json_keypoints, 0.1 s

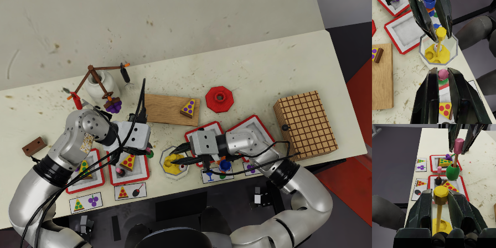R 228 -31 137, 2 95 -31, 100 -1 1, 15. L 251 24 165, -26 -62 -74, -92 39 0, 9. Camera 68 -26 935, 28 -6 -96, -20 -98 0
{"right": {"points": [226.5, -145.1, 174.0, 210.9, -30.9, 136.4, 245.9, -31.3, 136.9]}, "left": {"points": [282.6, 98.6, 254.4, 237.7, 30.1, 165.4, 264.8, 18.7, 165.5]}}

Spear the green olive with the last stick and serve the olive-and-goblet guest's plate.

{"right": {"points": [225.0, -144.8, 172.5, 211.9, -30.8, 134.6, 241.0, -31.2, 134.6]}, "left": {"points": [282.9, 98.0, 256.7, 240.8, 28.0, 168.0, 261.9, 19.0, 168.1]}}
